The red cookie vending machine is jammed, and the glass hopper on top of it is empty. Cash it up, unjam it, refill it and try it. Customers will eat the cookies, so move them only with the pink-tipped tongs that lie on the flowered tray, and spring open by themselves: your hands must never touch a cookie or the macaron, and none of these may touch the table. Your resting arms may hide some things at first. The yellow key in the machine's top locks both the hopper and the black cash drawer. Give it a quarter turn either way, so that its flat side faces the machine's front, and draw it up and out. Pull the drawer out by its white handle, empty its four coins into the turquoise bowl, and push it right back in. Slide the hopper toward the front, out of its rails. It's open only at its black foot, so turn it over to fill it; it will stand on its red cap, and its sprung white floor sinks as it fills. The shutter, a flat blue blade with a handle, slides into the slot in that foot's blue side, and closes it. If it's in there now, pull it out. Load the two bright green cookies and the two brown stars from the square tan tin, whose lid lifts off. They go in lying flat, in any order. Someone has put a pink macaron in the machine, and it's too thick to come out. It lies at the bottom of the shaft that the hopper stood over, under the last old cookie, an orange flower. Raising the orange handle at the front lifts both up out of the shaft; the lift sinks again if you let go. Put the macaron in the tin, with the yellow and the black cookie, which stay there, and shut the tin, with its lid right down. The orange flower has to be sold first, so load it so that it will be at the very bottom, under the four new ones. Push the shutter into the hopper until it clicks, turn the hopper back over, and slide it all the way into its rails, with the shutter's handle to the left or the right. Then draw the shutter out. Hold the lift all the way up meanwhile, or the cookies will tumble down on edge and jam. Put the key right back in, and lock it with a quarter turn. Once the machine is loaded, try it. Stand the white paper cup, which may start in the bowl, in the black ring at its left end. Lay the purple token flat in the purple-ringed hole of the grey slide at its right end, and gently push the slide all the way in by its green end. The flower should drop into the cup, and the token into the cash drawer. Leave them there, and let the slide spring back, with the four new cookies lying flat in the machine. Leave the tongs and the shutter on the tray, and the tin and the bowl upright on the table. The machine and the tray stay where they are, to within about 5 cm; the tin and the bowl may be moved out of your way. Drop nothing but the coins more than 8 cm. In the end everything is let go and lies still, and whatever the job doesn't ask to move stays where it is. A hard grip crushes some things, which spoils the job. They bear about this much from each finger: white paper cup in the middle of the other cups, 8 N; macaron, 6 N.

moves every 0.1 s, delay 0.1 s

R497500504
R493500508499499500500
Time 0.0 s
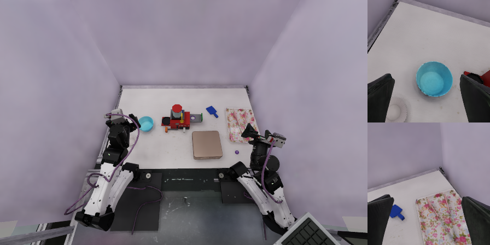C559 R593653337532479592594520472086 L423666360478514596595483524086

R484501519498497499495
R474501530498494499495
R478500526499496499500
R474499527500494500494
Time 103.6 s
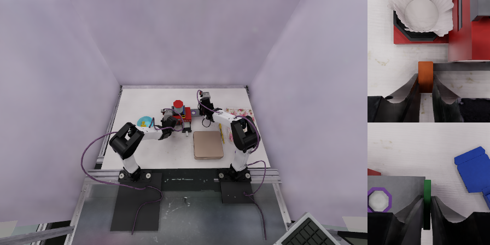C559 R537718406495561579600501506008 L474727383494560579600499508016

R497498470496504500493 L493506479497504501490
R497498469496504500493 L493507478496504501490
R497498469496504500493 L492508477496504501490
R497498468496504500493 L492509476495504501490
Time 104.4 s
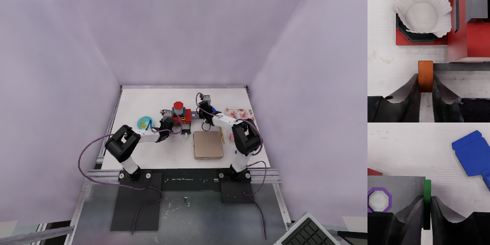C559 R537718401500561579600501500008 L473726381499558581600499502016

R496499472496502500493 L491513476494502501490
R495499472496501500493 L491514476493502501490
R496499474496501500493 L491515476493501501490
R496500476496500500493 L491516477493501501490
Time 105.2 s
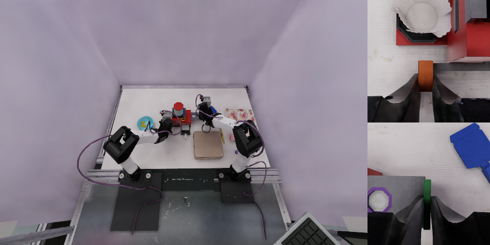C559 R537718398502561579600501497008 L473725380501558582600499499016

R495500481495499500493 L492515479493500501490
R496499484496499500493 L492515481493499501490
R497499486496498499493 L492515481493499501490
R497499489497498499493 L493515482493499501490
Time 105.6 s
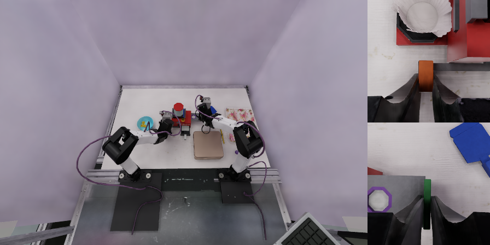C559 R537718395503562578600501495008 L472726379502558581600499498016

R497499492497497500493 L494514484493498501490
R496499493498497500493 L494513485493498502490
R496499494498497500493 L494513485494498502490
R496499494498497500493 L494513485494498502490
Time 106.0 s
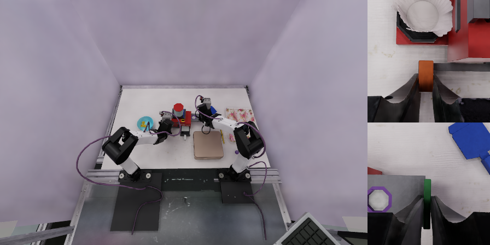C559 R537718394504563578600501494008 L472726379502559581600499498016

R496499495498497500493 L494512486494498501490
R496499496499497500493 L495510488495499501490
R496499498499497500493 L495510490495499501490
R496499499500497500493 L495509490495499501490
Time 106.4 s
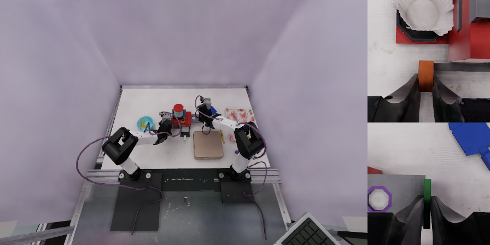C559 R537718393504564577600501494008 L472727377502559580600499499016

R496499500500497500493 L495509491496499501490
R496499500500497500493 L495509491496499501490
R497499501 L495508492496499502490
R497499501 L495508493496499502490
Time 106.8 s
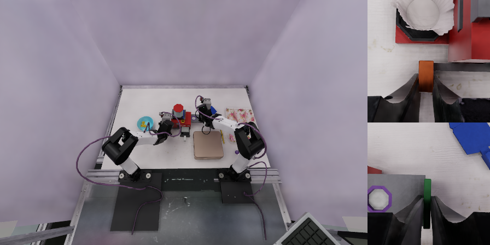C559 R536718392503564577600501495008 L472727377502560580600499499016

R497499502 L495507493496499502490
R497499502 L495507494497499502490
R497499502 L495507494497499502490
R497499502 L495507494497499502490
R497499502 L495507494497499502490
R497499502 L495506494497499502490
R497499502 L496506494497500502490
R498499502 L495506495497500502490
